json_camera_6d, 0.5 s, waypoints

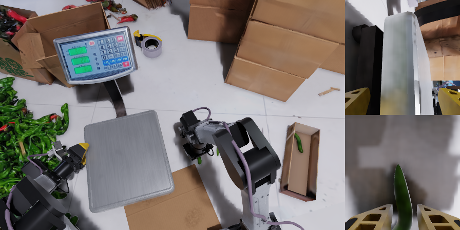R 100 158 902, 3 45 89, 87 -45 19, 24. L -340 136 851, 55 -63 55, 28 -49 -83, 68. Camera 896, -2 -45 -89
{"right": {"position": [0.100, 0.158, 0.902], "rotation": [-0.487, -0.775, 0.403, 0.873, -0.449, 0.192], "gripper": 0.024}, "left": {"position": [-0.340, 0.136, 0.851], "rotation": [-0.789, -0.608, 0.090, 0.281, -0.487, -0.827], "gripper": 0.068}}

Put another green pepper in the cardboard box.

{"right": {"position": [0.102, 0.158, 0.892], "rotation": [-0.487, -0.767, 0.418, 0.873, -0.448, 0.195], "gripper": 0.006}, "left": {"position": [-0.340, 0.136, 0.852], "rotation": [-0.788, -0.609, 0.090, 0.281, -0.487, -0.827], "gripper": 0.068}}
